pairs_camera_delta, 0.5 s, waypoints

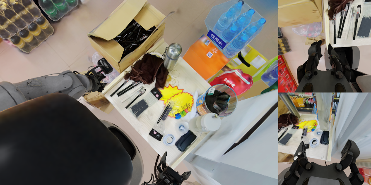R 172 297 909, 60 -70 40, 78 61 -11, 121. L -175 -49 1009, 33 -10 94, 63 76 -14, 17. Camera 1083, -1 -19 -98

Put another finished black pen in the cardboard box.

L: position x=+43 y=+31 z=+25 rotation rx=+1.4 ry=-4.7 rz=-0.9 grip=-1
